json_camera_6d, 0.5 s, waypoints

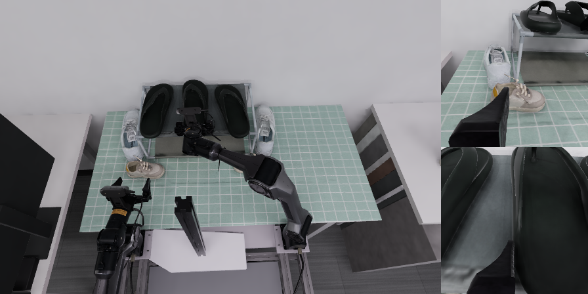R -102 -91 1011, -5 -34 94, 100 -5 4, 90. L -314 125 923, 7 -68 73, 100 1 -8, 100. Camera 1040, 1 -50 -87
{"right": {"position": [-0.102, -0.091, 1.011], "rotation": [-0.037, -0.939, -0.343, 0.998, -0.053, 0.037], "gripper": 0.090}, "left": {"position": [-0.314, 0.125, 0.923], "rotation": [-0.048, -0.731, -0.681, 0.996, 0.012, -0.083], "gripper": 0.100}}

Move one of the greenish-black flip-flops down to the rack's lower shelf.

{"right": {"position": [-0.102, -0.094, 0.998], "rotation": [-0.035, -0.936, -0.350, 0.997, -0.056, 0.051], "gripper": 0.050}, "left": {"position": [-0.314, 0.125, 0.922], "rotation": [-0.048, -0.730, -0.681, 0.996, 0.012, -0.084], "gripper": 0.100}}
